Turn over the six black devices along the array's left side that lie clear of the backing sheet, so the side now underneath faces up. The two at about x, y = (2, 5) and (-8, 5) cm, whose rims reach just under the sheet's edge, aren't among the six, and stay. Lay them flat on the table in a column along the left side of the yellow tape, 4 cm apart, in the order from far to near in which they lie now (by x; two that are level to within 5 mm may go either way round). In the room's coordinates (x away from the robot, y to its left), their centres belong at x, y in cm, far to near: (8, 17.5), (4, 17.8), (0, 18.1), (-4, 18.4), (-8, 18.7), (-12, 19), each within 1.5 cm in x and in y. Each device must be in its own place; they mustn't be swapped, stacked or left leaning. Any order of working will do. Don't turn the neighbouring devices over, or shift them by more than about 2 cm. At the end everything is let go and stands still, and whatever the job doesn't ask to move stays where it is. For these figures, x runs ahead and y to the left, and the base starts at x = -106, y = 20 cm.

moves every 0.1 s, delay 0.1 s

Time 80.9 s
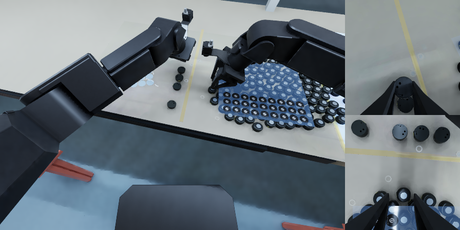C560 R533595335461592507514498599037e616544289 L512596367532582548588494452025e435565298

R504507505499500495500 L498501506503500504490
R504508505 L498502505
R506510504 L497504504
R506508503 L496504503
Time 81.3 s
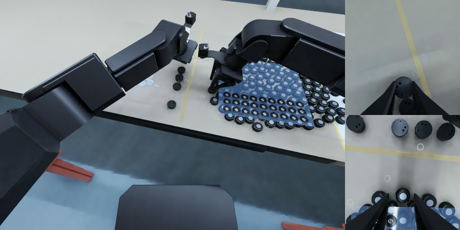C560 R533597335465594506513498599037e614544291 L512598368528582550588499452025e436564299

R505506503 L497501503
R505505502 L497499503
R505505502 L498499503
R504506502 L498500502
R505505502 L498500502
R503503502 L498500502
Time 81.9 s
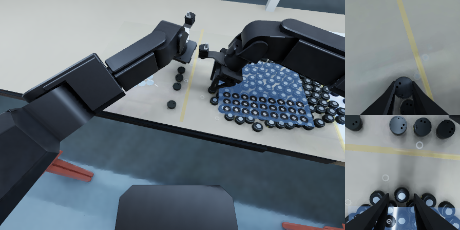C560 R534598336466594506514499599037e614544291 L512598368528582550588499452025e436564299

R502502502 L498500501
R501501501
hold
hold
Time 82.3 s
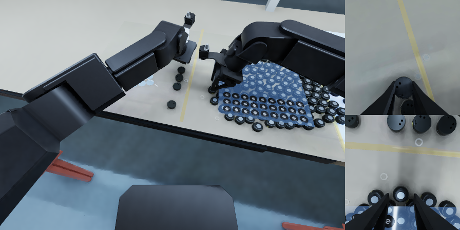C560 R534599336467594506514499599037e614544291 L512599369528582550588499452025e436564299

hold
R499505499 L499503499
R499509498 L499506499
R499511497 L499507498
R499510496 L499507498
R499509497 L499510498
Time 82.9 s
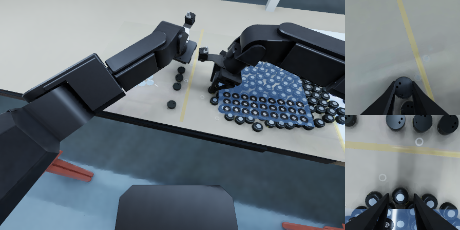C560 R534601336467594507514498599037e614545291 L512599369528581551588500452025e436564299

R499508499 L498512498
R500509498 L498512498
R500509498 L499511498
R500508498 L499509498
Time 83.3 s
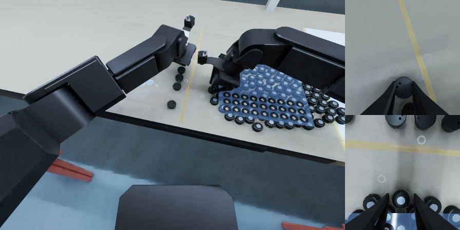C560 R534603336467594507514498599037e614546291 L512601369528581551588500452025e436565298

R500507498 L500509498
R500505498 L500508497
R500503498 L500507498
R500502499 L501505498
